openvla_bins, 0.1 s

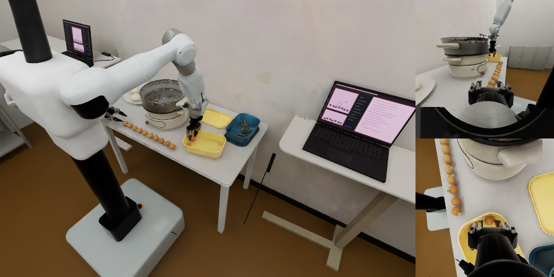R -95 -5 1308, -14 66 74, 70 -46 55, 44. L -560 -135 1407, 92 38 4, -24 66 -71, 57. Camera 913, 0 -74 -68

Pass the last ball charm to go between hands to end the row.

128 128 129 128 128 128 128 134 127 123 129 126 127 167
